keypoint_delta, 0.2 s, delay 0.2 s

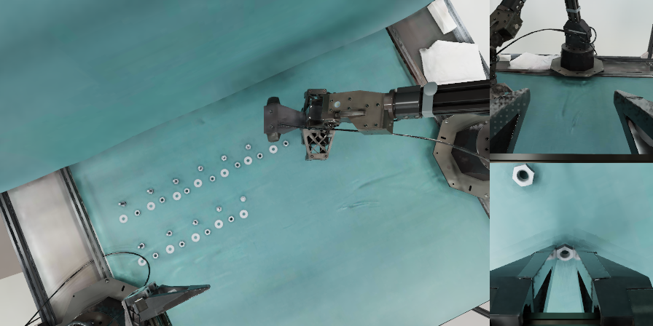R 157 746 154, 0 100 1, 0 -1 100, 11. L -45 454 -161, 89 -3 45, 45 -1 -89, 62. Camera 760, 0 99 11, 100 0 0

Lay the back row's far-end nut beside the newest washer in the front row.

R500476498500499510500499488 L500500500500500500500500500
